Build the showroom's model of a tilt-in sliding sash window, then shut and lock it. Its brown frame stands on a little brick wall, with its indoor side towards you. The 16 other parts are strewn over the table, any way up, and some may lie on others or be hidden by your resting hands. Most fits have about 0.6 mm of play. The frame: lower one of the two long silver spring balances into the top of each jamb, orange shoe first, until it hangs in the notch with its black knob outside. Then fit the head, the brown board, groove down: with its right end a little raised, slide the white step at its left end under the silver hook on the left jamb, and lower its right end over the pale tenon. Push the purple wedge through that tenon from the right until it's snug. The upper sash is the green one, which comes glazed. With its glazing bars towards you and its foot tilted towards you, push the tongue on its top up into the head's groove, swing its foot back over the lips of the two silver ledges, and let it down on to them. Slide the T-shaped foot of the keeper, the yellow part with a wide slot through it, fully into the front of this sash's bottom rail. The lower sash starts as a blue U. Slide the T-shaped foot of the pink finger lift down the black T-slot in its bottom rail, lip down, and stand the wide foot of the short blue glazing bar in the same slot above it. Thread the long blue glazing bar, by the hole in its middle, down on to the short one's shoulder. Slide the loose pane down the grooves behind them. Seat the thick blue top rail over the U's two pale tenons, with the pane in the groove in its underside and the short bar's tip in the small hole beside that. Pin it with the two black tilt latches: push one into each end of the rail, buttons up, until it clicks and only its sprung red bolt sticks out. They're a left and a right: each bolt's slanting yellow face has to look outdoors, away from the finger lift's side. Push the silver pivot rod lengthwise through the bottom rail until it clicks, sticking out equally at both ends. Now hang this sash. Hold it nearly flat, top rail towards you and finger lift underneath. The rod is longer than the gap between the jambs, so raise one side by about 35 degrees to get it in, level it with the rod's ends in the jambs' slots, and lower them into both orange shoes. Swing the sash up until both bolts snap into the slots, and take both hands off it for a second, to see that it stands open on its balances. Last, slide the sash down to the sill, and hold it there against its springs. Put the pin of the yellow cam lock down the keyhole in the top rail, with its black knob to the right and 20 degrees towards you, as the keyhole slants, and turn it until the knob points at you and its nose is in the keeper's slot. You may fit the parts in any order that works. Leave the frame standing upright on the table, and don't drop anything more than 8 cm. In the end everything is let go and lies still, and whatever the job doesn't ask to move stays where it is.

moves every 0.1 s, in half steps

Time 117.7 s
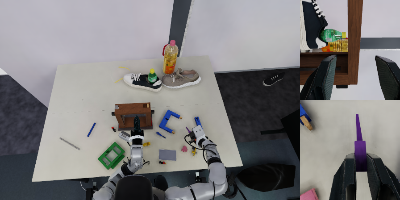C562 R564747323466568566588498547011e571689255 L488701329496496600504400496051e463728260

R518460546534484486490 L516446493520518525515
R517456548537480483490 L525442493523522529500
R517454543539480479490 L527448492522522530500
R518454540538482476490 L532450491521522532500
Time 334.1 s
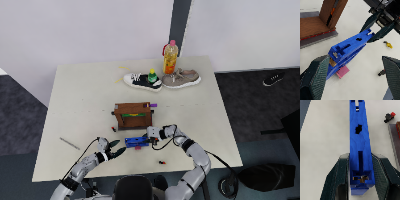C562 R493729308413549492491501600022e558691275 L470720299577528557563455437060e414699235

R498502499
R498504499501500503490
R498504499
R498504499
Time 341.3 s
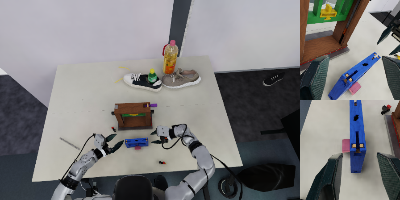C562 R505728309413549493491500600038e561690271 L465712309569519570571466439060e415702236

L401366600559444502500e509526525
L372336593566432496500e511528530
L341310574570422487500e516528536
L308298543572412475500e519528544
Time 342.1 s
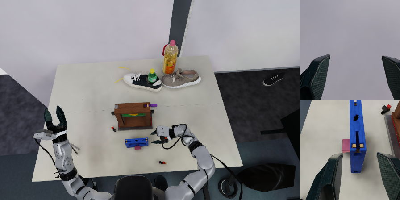C562 R505728309413549493491500600038e561690271 L406657321475450583591458502060e422712251

L250528388539414397500e544506567
L286606399528426386500e550500570
L339674429517442377500e556492570
L407722469507458371500e561484568
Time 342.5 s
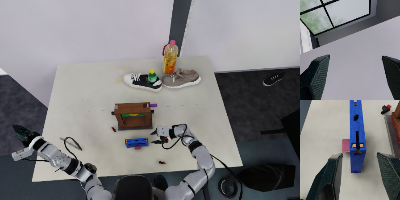C562 R505728309413549493491500600038e561690271 L362677303411488544522405520060e433712266

L480746511498476372500e563476564
L553744549488492374500e565470558
L618724577481508380500e568464551
L668686591478522390500e568458545
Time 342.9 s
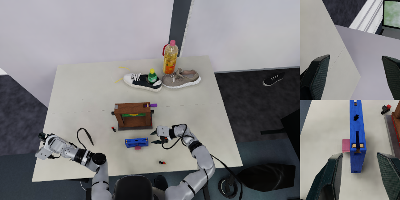C562 R505728309413549493491500600038e561690271 L369718309425554537451416523060e444708275

L706644594475532402500e567456538
L725602584472540415500e566456529
L726562570471546428500e560456522
L712528551474548440500e554458515
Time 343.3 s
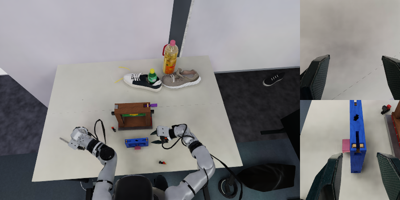C562 R505728309413549493491500600038e561690271 L415745324487593534420469551060e457700281

L693504535476546452500e550462509
L664488521480544464500e545466505
L630478514486538477500e537470504
L593474509490530487500e530474501
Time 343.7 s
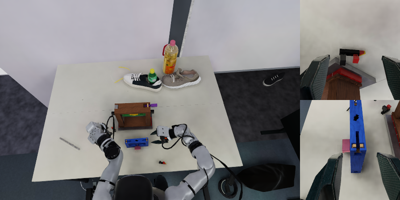C562 R505728309413549493491500600038e561690271 L445747327520596521430499571060e464696282

L553474508495520496500e519482501
L518474509500512504500e510488502
L499474513505506509500
L492474514506504511500
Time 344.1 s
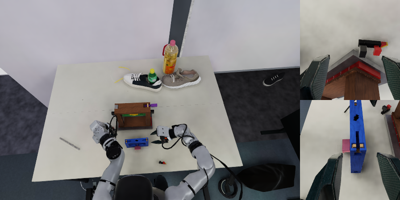C562 R505728309413549493491500600038e561690271 L451748326525595517433505574060e466695282

L490474515506504511500
L490472515506504511500
L489472517506504511500
L491480511505504509500
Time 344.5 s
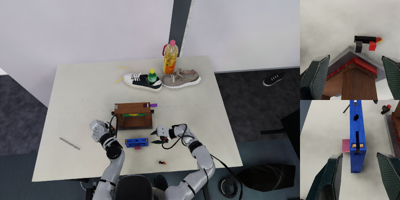C562 R505728309413549493491500600038e561690271 L450745327523596518434501575060e466694282

L495488507504504506500
L496494505
L499496502
hold
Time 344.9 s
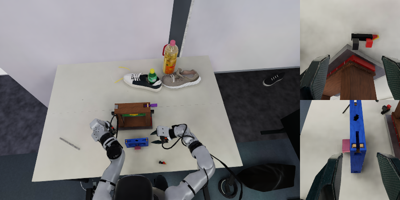C562 R505728309413549493491500600038e561690271 L449744328521596519435499576060e467694282

hold
L500500500500500500471
L500500500500500500471
L500500500500500500484
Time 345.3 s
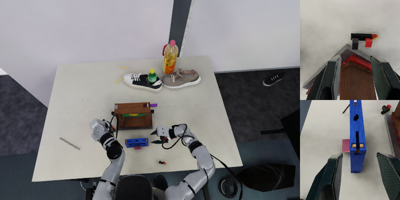C562 R505728309413549493491500600038e561690271 L449744328521596519435499576032e467694282

hold
hold
hold
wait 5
L506518507500500500486
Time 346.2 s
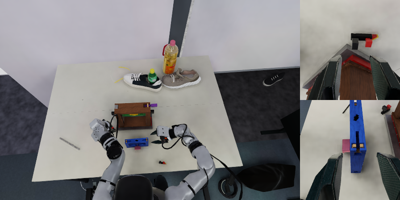C562 R505728309413549493491500600038e561690271 L449744328521596519435499576029e467694282

L511536511499500502486
L511538511499500502492
L507530505
L503522503
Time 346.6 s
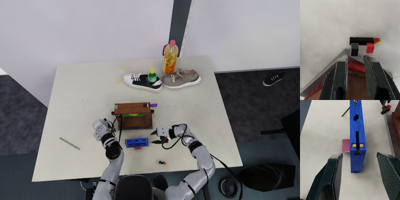C562 R505728309413549493491500600038e561690271 L450749329519596519435498576018e465696282

L504522501
L506520502
L506520502
L504514500
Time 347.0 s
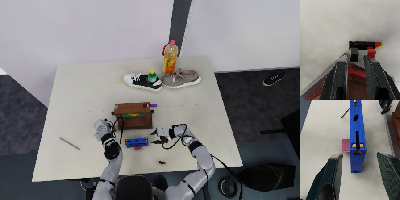C562 R505728309413549493491500600038e561690271 L451752330519596519435498576018e464697282

L503510499
L503506499
L503506497
L501506496499498497482
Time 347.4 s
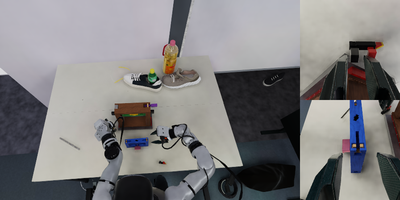C562 R505728309413549493491500600038e561690271 L451752330519596519435498576013e464697282

L503506497499498497482
L503506499499500497492
L501504498499498497492
L501504498499500497492
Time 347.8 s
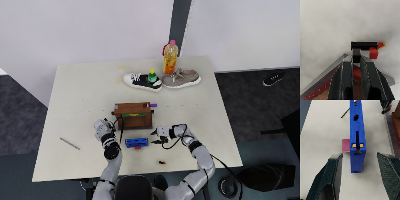C562 R505728309413549493491500600038e561690271 L451752330520596519435498576008e463697282

L501490498
L503476497
L501456498
L497440503
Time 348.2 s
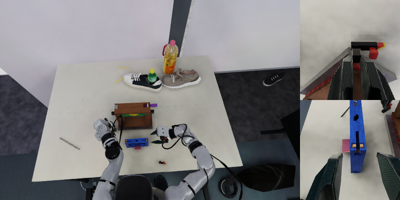C562 R505728309413549493491500600038e561690271 L452748330522596519434500576008e465696282

L492454503
L494476500e506478502
L494488500e504484501
L495492502
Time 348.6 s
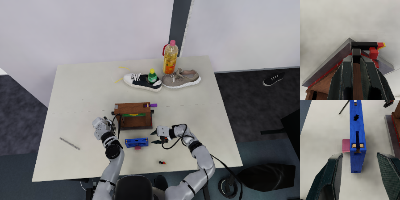C562 R505728309413549493491500600038e561690271 L452745330522596518435501576008e466693282

L493494501
L494492504
L495492502
L497494503
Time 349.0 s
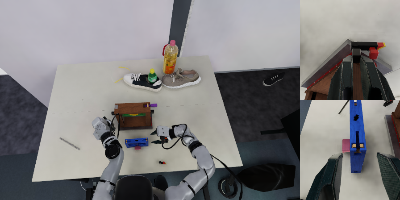C562 R505728309413549493491500600038e561690271 L452744330521596518434500576008e466692282

L497496501
hold
hold
hold
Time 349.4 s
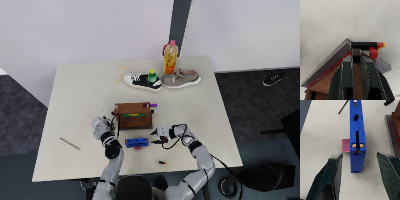C562 R505728309413549493491500600038e561690271 L451744330521596519435499576008e466692282

hold
R500504500501500509505 L478482511505502515492
R499508502499500519505 L455466521508502529492
R499510504498500527500 L440452526510504539492
R498506506501498530500 L436448526510502540492
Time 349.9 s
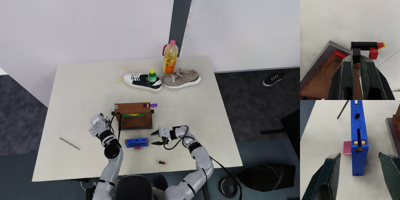C562 R505730308409541492491502600043e561694271 L445739333508597522436488576008e465690283

R500502504501500524500 L454462518508502529492
R500500506503500525500 L454460518508502529492
R499504504500500526500 L449452518511502532492
R500504504502500522500 L455458516508502529492
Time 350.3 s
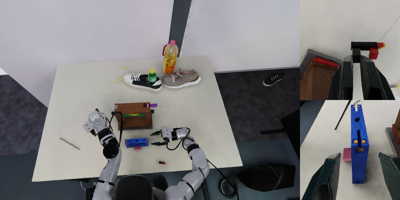C562 R504732309404525491491501600043e558702272 L436730337488595529442470576008e463687283

R502502505501500520500 L453454516508500529492
R502504505501500520500 L450446517510498534492
R501506503500500517500 L458452513510500530492
R503500503501502509500 L456450513510500530492
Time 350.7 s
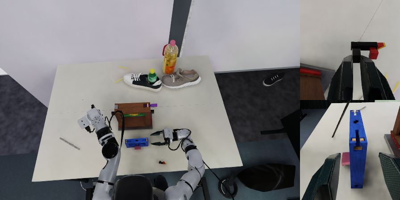C562 R504733309401515491491501600043e555707272 L429723339473590533449457575008e463686283

L454442514509500532492
L459446511508498529492
L461444510509498532492
L458438509510498534492
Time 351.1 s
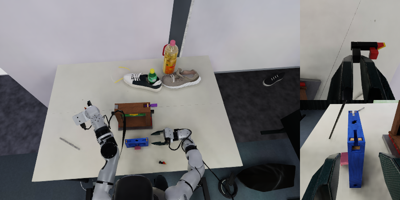C562 R505733310401514492492500600043e555707272 L422713342456581539459444572008e461683283

L462444508510498530492
L463440507510498530492
L461432506511496532492
L464438505510496530492
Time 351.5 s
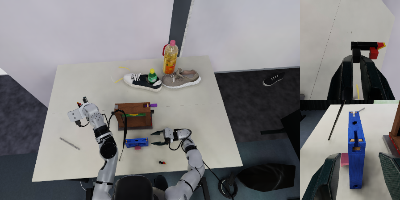C562 R505732310401513492491500600043e555707272 L415702344442570543470433568008e460681283

L466436504510498530492
L467430502511498532492
L470436501510498530492
L468432498510496530492
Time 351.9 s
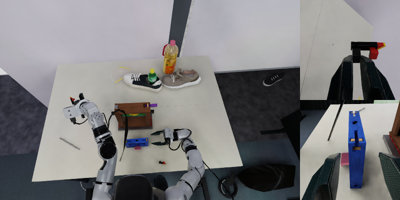C562 R505733309401513491491500600043e555707272 L411691344431556547482425563008e460679283

L468426498511496532492
L475432498510496528492
L477432497510496530492
L478424496511496532492
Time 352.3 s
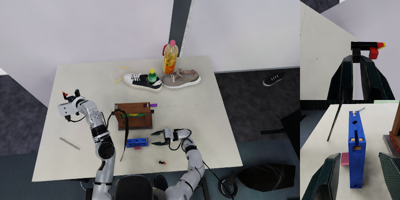C562 R505733309401513491491500600043e555707272 L407679345422540549495419558008e458677282

L481432494510498530492
L481430493510498530492
L482422491511496532492
L487430490510496530492
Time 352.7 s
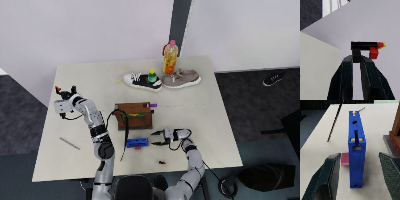C562 R505733309401513491491500600043e555707272 L404666344416522550510416553008e458675282

L489430489510496530492
L490424487511496532492
L492432488510498530492
L494430487510496530492
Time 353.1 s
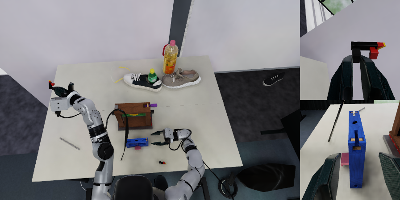C562 R505733309401513491491500600043e555707272 L403654343414504550524416548008e457674282

L498422484511496532492
L499432487510498530492
L502432484509498532492
L504426480511496532492
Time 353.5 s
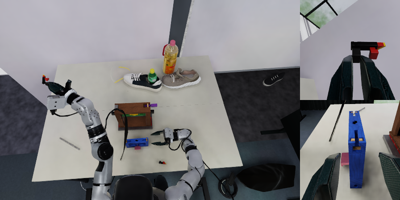C562 R505733309401513491491500600043e555707272 L403642341414485550540419544008e457672281

L504436484508496529492
L509434482507496531492
L515428480508498533492
L512440481508498527492
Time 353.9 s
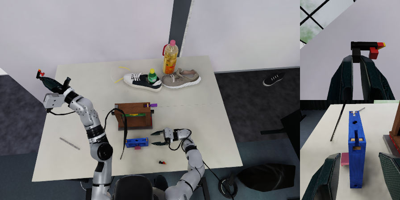C562 R505733309401513491491500600043e555707272 L405630338419467548554426540008e456671281

L515438480508498529492
L518432477508496533492
L515442478508496529492
L520442478508496529492
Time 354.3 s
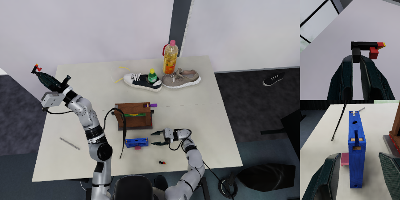C562 R505733309401513491491500600043e555707272 L409619335426451546566436538008e456669280

L526436478508498533492
L521448480507498526492
L525450480507498531492
L535444477507498535492
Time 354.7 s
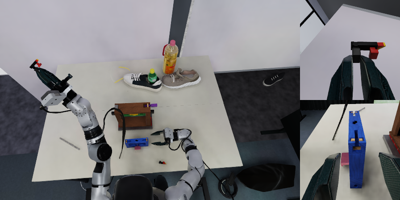C562 R505733309401513491491500600043e555707272 L413611333435438544576446536008e455668280

L526454478506496528492
L529454477506496528492
L538448474506498535492
L528460479505498526492
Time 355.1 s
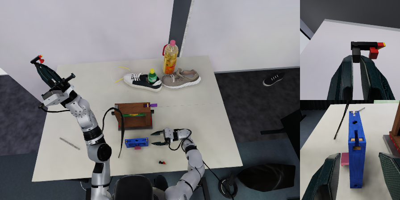C562 R505733309401513491491500600043e555707272 L421600329451423541586463535008e455667279

L532462479506496528492
L544458477506498535492
L558454474504498543492
L561458473504498543492
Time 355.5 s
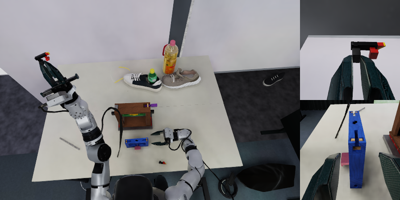C562 R505733309401513491491500600043e555707272 L428594326466415539592480535008e455666279

L540474482504498527492
L536480484503498525492
L535482484503498525492
L536482484503498525492
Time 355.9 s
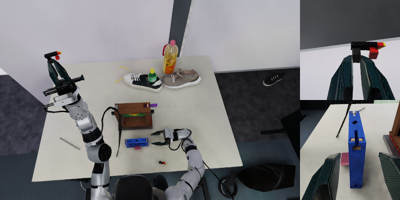C562 R505733309401513491491500600043e555707272 L438589324485409538594499535008e455666279

L520488487503498514492
L515492489502498512492
L514496493502498512492
L516496493502498512492
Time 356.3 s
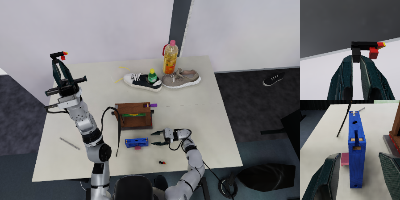C562 R505733309401513491491500600043e555707272 L442587322493408537593508536008e455665278

L513498494501500509492
L510498496501500509492
L507498494501500507492
L510498497501500509492
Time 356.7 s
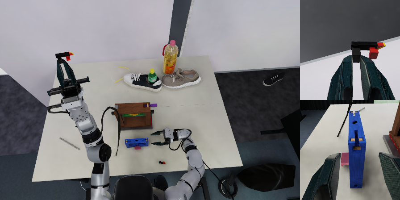C562 R505733309401513491491500600043e555707272 L446586321500407538592515537008e455665278

L506498496
L501500496
L495502496
L493502497
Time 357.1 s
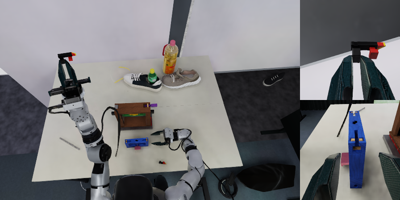C562 R505733309401513491491500600043e555707272 L447585321502407537592517537008e455665278

L491504501
L490504503
L490504503
L492504503
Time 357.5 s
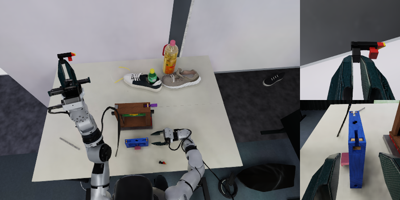C562 R505733309401513491491500600043e555707272 L447586321502407537592516536008e455665278

L493504501
L496502500
hold
hold
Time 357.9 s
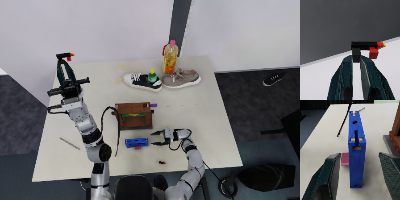C562 R505733309401513491491500600043e555707272 L446586321501407537592516536008e455665278

hold
L527498496500498517492
L555496492499496534492
L575500489499494545492
L577504490497494546492
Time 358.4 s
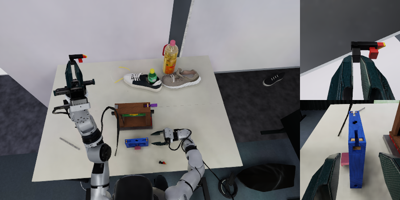C562 R505733309401513491491500600043e555707272 L455586320518409538587533537008e455666278

L577512490497496546492
L579518495495496545492
L577526501495496545492
L575532502495494545492
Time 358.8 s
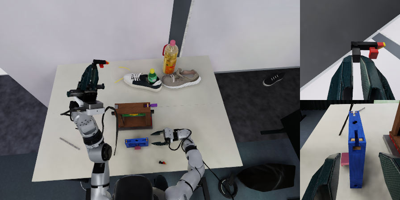C562 R505733309401513491491500600043e555707272 L469589319541419542573557538008e456666279

L569540504494494547492
L568544503493494545492
L565550505493494545492
L558552506493494545492
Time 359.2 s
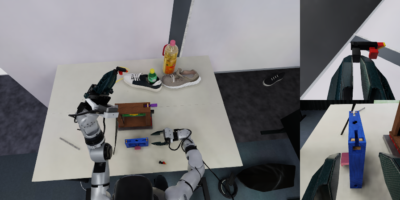C562 R505733309401513491491500600043e555707272 L480597320561436547553576537008e456668280

L555558507491494544492
L552564510491494544492
L545568512489494543492
L545572512489494543492
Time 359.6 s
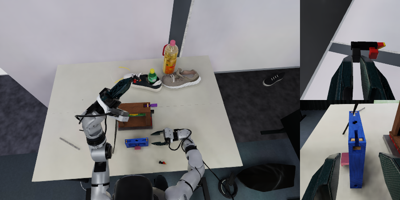C562 R505733309401513491491500600043e555707272 L490609322574458552527590533008e456670280

L527548507493496527492
L521548506494498526492
L523560507492496531492
L517550507494498526492
